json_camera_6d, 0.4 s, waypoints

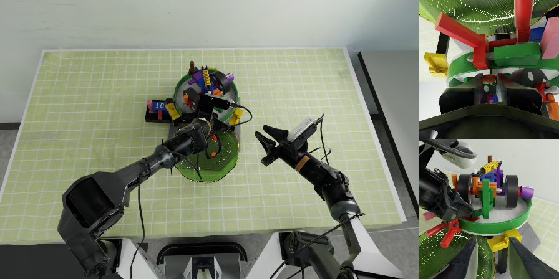R 153 -21 713, -64 -58 50, 76 -59 28, 26. L -2 -81 810, 17 -34 92, -96 -26 8, 17. Camera 868, 3 -41 -91
{"right": {"position": [0.153, -0.021, 0.713], "rotation": [-0.134, -0.556, -0.820, 0.756, -0.592, 0.278], "gripper": 0.026}, "left": {"position": [-0.002, -0.081, 0.810], "rotation": [-0.211, 0.903, 0.375, -0.962, -0.259, 0.083], "gripper": 0.017}}

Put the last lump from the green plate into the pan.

{"right": {"position": [0.153, -0.021, 0.713], "rotation": [-0.134, -0.556, -0.820, 0.757, -0.592, 0.278], "gripper": 0.027}, "left": {"position": [-0.002, -0.081, 0.809], "rotation": [-0.211, 0.903, 0.375, -0.962, -0.259, 0.084], "gripper": 0.032}}
